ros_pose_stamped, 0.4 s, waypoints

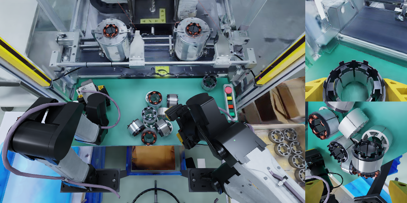R 176 -71 348, 30 47 -83, -73 -45 -52, 73. L 345 257 239, 82 39 -41, 42 -91 -1, 60. Camera 45 -3 944, 34 1 -94, -1 -100 -1
right_pose: {position: {x: 0.1763, y: -0.0707, z: 0.3479}, orientation: {x: -0.852, y: 0.435, z: -0.027, w: 0.290}}
right_gripper: {position: 0.0732}
left_pose: {position: {x: 0.3448, y: 0.2575, z: 0.2393}, orientation: {x: -0.821, y: -0.179, z: -0.529, w: 0.121}}
left_gripper: {position: 0.0599}

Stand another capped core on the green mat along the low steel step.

right_pose: {position: {x: 0.1712, y: -0.0702, z: 0.3430}, orientation: {x: -0.854, y: 0.435, z: -0.023, w: 0.285}}
right_gripper: {position: 0.0739}
left_pose: {position: {x: 0.3595, y: 0.2612, z: 0.2553}, orientation: {x: -0.805, y: -0.183, z: -0.551, w: 0.121}}
left_gripper: {position: 0.0195}
